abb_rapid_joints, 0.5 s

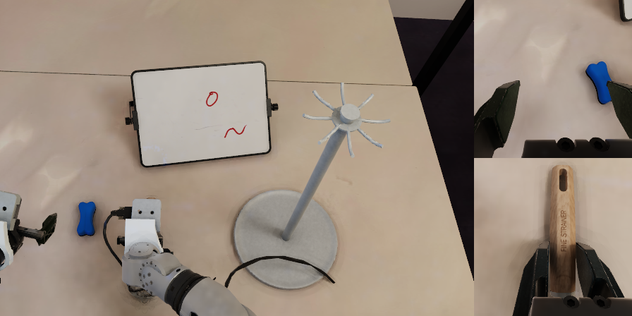R joints -80 18 75 73 112 18 -51, 370 85 14, 62 0 -78, 0 -100 0, 23. L joints -24 64 -7 13 -57 35 -18, 379 288 93, 81 -19 -55, -22 -98 2, 81. Camera 10 22 917, 51 -11 -85, -3 -99 11
T_ROB_R: MoveAbsJ [-80.5,17.6,75.4,72.9,112.1,17.6,-50.9], vmax, fine, tool0;
T_ROB_R: g_MoveTo 23.4;
T_ROB_L: MoveAbsJ [-23.8,63.7,-6.5,12.6,-56.5,35.3,-18.0], vmax, fine, tool0;
T_ROB_L: g_MoveTo 81.0;

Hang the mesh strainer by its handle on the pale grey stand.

T_ROB_R: MoveAbsJ [-75.4,-6.3,75.0,20.0,107.5,5.8,-76.7], vmax, fine, tool0;
T_ROB_R: g_MoveTo 0.0;
T_ROB_L: g_MoveTo 81.8;
